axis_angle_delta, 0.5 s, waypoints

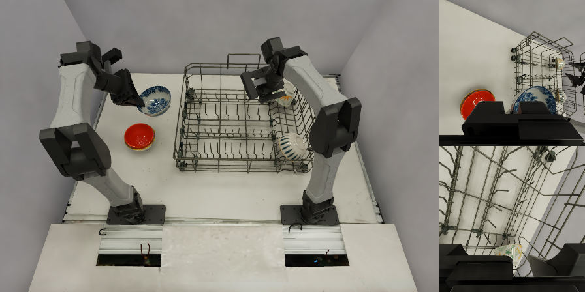R 450 -191 172, 36 13 -92, 86 35 38, 71. L 323 282 219, 38 -48 -79, 0 -86 52, 3. Camera -193 15 858, 49 0 -87, 0 -100 0

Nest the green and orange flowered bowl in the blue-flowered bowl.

right position: 3.6 -6.7 -1.1; rotation: -0.95 -0.30 -0.03 19.0; gripper: 7.2
left position: -2.5 1.8 -4.5; rotation: 0.85 0.42 -0.31 8.2; gripper: 0.0
